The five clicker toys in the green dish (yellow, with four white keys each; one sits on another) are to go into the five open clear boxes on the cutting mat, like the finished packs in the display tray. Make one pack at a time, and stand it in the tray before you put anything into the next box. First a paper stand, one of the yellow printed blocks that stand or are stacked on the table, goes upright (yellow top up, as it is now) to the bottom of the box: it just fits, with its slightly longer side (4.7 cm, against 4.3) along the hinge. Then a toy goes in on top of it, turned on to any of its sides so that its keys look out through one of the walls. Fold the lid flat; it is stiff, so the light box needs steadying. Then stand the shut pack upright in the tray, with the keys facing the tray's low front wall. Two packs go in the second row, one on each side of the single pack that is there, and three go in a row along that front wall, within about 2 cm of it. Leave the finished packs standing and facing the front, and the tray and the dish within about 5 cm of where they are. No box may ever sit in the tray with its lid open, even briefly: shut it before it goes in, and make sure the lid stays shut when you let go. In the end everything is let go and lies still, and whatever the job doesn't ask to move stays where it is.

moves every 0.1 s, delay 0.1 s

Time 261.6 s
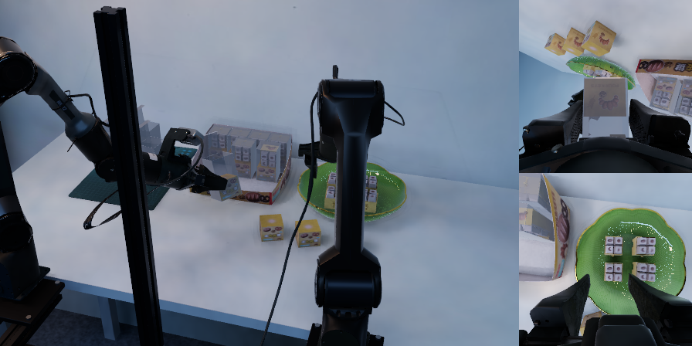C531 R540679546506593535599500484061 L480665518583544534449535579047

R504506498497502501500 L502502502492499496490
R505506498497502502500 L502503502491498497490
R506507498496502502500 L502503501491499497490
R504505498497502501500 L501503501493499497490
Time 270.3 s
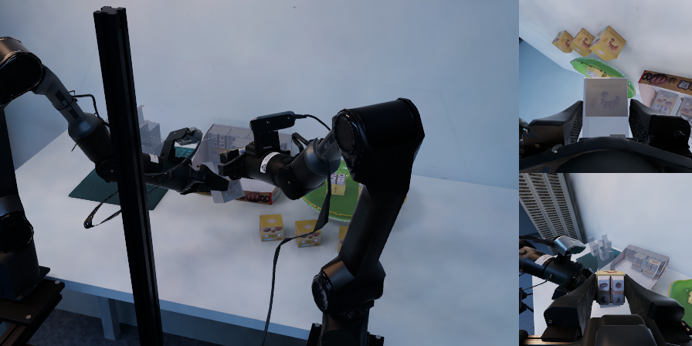C531 R486647515448528581585508552042 L481666518585544530450548572047

R496496500
R497497500
R497497500
R497497500
R497497500
R497497500
R497497500
R497497500
R496497500
R496497500
R496497500
R497497500
R497497500
R496497500
R496497499
R496497499
R497497500
R497497500
R497497500
R497497500
R497497500
R497497500
R497497500
R496495501
R495492503
R495491503501499500490
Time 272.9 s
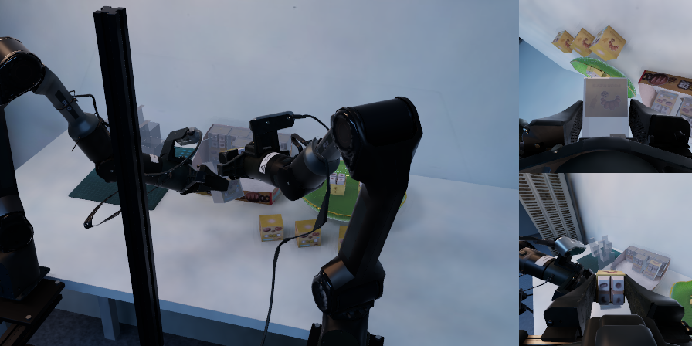C531 R486647515448527581585508552042 L481666518585544530450548572047

R494490504
R493490504
R493489503
R494488503
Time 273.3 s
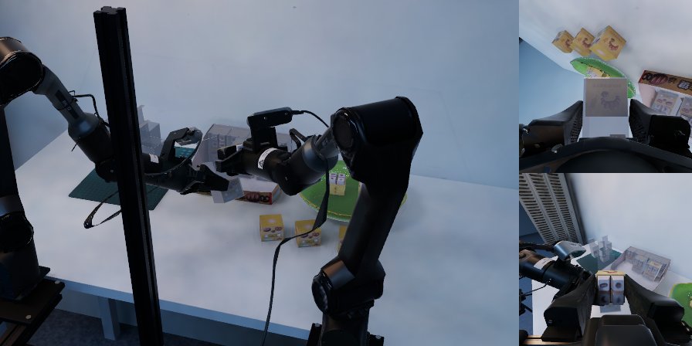C531 R485645516448528581585507553042 L481666518585544530450548572047

R494488504500500501490
R494488503
R494487503
R494487504
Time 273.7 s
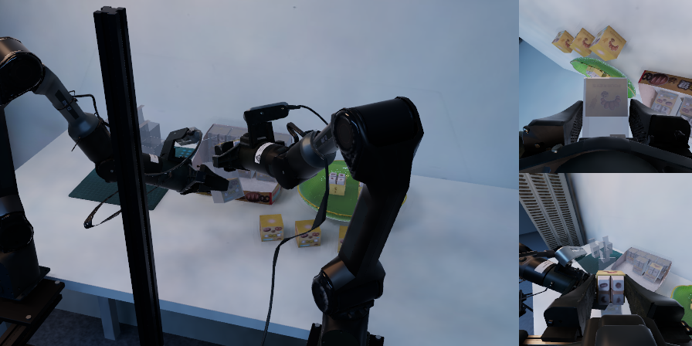C531 R484644517448529580585507553042 L481666518585544530450548572047

R495487504
R495487504
R494487504
R494488503
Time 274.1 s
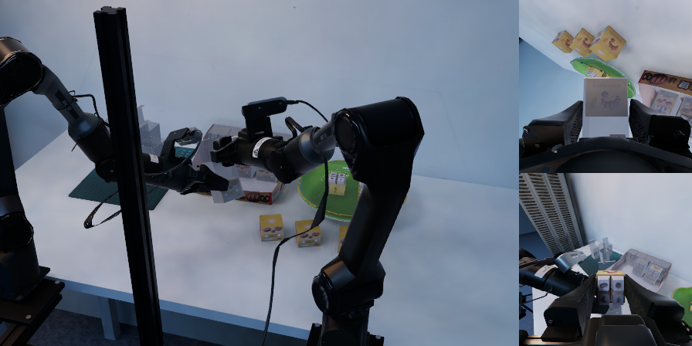C531 R483642519448529580585507553042 L481666518585544530450548572047

R494488503500499501490
R494488504
R495488503
R494490503
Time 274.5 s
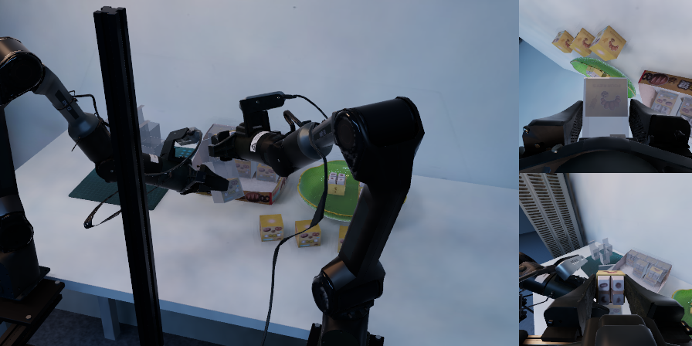C531 R482640520448530580585507552042 L481666518585544530450548572047

R492492504
R492495505
R492499506
R493500505
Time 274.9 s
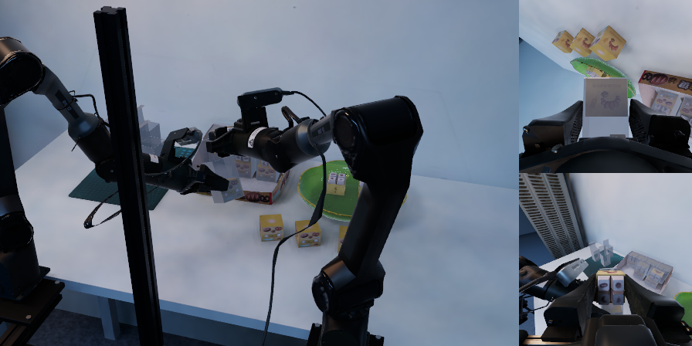C531 R481639521448530580585507553042 L481666518585544530450548572047

R492499505
R492498506503499502490
R492496506503499502490
R492496506503499502490
